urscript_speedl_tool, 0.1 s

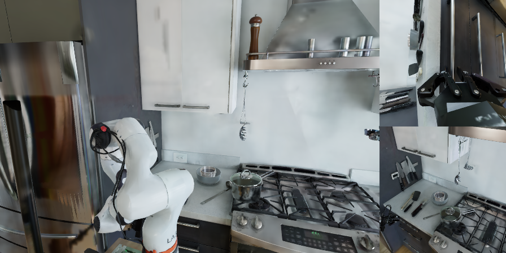R -212 790 1044, 63 40 67, -13 90 -42, 33. Camera 713, 0 23 97, 100 0 0

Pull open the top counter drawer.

speedl(in_tool([0.000, 0.000, 0.000, 0.00, 0.00, 0.00]), a=5)
rq_move(170)
